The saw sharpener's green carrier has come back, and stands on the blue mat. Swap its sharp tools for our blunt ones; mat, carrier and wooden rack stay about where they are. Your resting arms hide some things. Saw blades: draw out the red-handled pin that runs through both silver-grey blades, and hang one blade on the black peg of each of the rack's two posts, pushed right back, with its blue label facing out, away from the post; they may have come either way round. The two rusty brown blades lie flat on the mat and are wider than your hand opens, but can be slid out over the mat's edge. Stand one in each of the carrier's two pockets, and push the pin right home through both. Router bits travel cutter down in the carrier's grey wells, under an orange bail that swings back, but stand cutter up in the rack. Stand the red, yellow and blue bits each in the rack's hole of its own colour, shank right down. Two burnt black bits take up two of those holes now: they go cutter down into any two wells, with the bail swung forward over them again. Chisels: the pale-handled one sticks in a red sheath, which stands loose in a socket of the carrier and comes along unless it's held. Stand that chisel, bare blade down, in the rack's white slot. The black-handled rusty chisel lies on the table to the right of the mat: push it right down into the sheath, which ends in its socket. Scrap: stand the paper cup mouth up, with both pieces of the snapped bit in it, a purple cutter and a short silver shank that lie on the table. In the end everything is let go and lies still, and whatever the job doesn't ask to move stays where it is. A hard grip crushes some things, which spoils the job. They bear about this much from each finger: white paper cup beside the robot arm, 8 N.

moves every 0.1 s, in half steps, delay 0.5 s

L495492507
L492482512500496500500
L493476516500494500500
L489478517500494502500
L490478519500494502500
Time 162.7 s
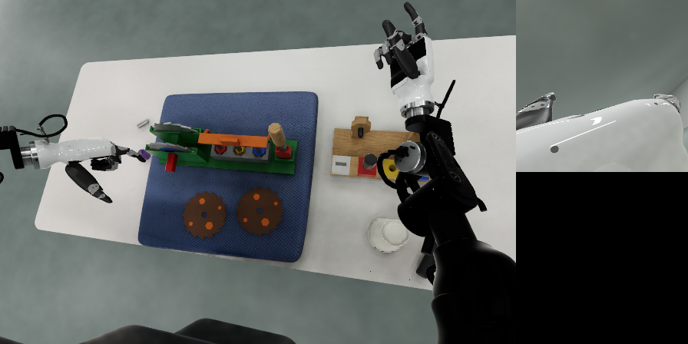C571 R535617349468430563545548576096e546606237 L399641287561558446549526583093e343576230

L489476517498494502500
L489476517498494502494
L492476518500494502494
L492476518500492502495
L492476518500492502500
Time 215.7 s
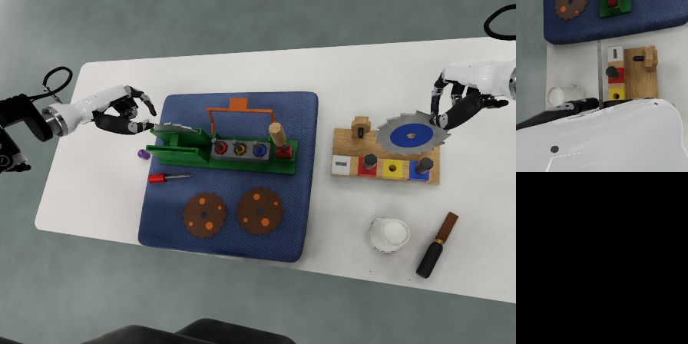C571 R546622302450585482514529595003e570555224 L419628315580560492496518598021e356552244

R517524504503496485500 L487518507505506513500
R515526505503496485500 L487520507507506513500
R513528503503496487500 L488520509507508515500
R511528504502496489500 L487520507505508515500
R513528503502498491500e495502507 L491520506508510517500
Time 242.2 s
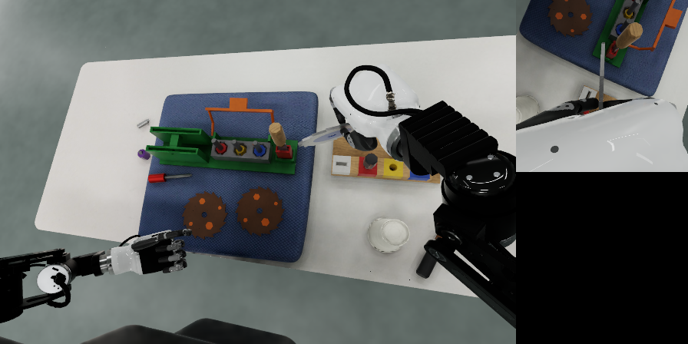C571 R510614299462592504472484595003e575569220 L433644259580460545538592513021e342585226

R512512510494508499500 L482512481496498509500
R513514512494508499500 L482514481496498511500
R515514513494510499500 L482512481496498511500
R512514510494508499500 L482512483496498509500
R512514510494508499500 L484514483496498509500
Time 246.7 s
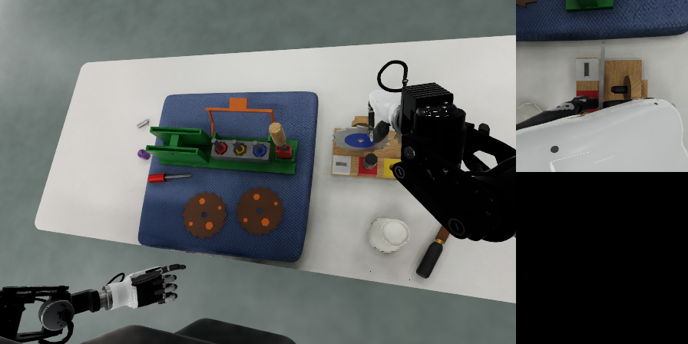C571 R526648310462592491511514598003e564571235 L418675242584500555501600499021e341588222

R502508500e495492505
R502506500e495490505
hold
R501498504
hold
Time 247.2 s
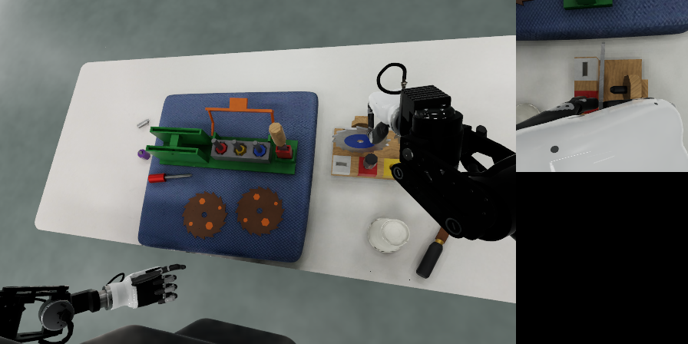C571 R526650310462592491511514598003e563572235 L418675242584500555501600499021e341588222

hold
hold
hold
R499500506498498500500
R501500512498494502500
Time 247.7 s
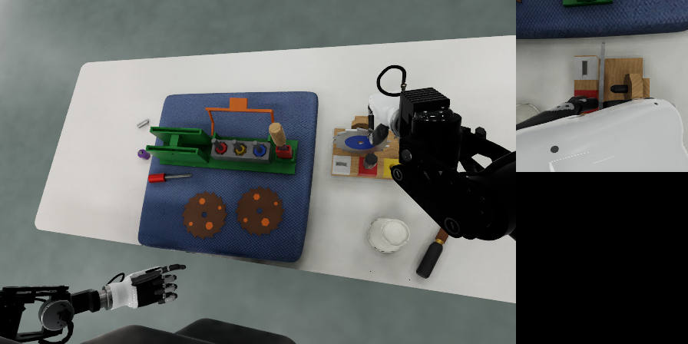C571 R527651310462592491511514598003e563571236 L418675242584500555501600499021e341588222

R503500514
R504502511
R503504512
R501504512
R502504510
R502504510
R501504506
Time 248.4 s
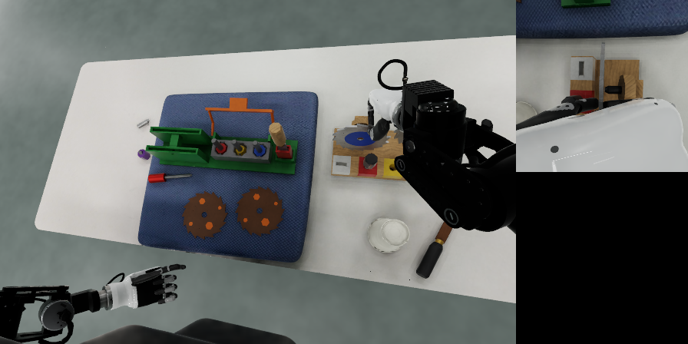C571 R527651312461591490509515598003e562571237 L418675242584500555501600499021e341588222

hold
hold
hold
R503504505494500499500
R503504512490500500500
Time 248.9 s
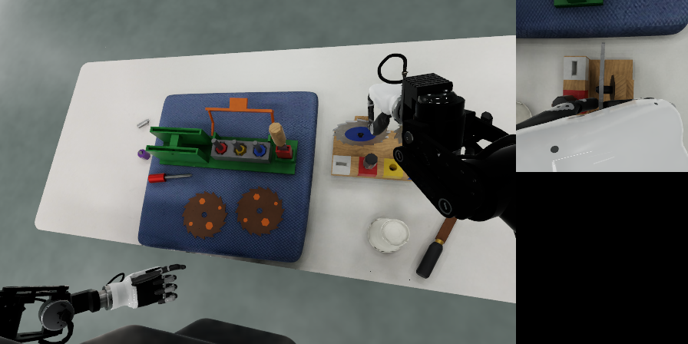C571 R527652315461591490509515598003e560572239 L418675242584500555501600499021e341588222

R501502514490500500500
R501502514490500500500
R501504514490502500500
R501504514492502502500
R500502510494500501500
R499502506
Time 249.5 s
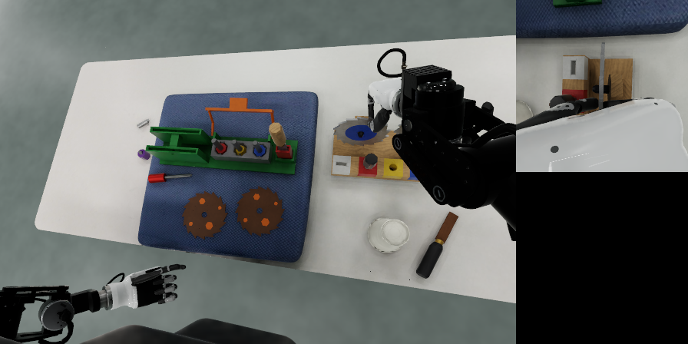C571 R527653316461591485508520598003e557573241 L418675242584500555501600499021e341588222

hold
hold
hold
R500500500500500500526
R500500500500500500526
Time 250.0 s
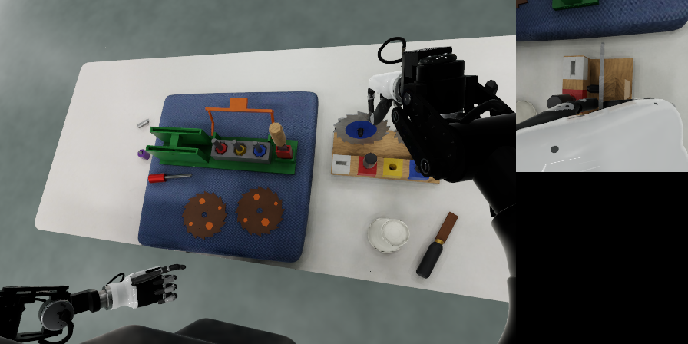C571 R528653319460589478509527596003e551574245 L418675242584500555501600499021e341588222

R500500500500500500515
R502500500500500500505
R502496502
R504494501
R514472507
R523450511
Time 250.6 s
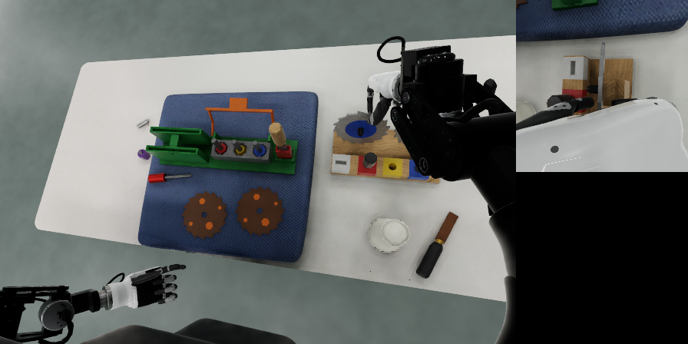C571 R528653319460589478509527596019e551574245 L418675242584500555501600499021e341588222

R519434512504498499500
R506430507504494499500
R492430502502492502500
R488428501505492503500
R481430496505490503500
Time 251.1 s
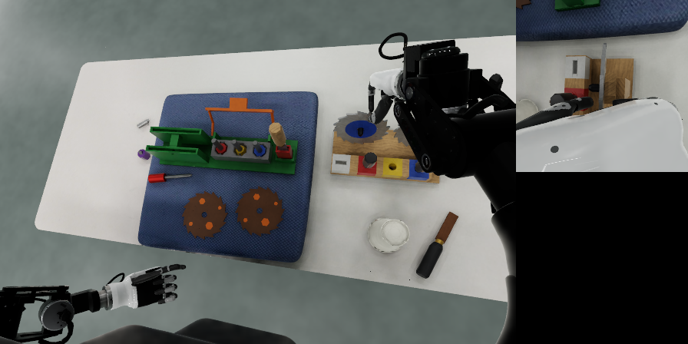C571 R529650320460589478508528596020e551573245 L418675242584500555501600499021e341588222

R474432493505490503500
R463438490505488503500
R460442486505488503500e499458488
R453450481503490505496e499458488
R453456481505490503500
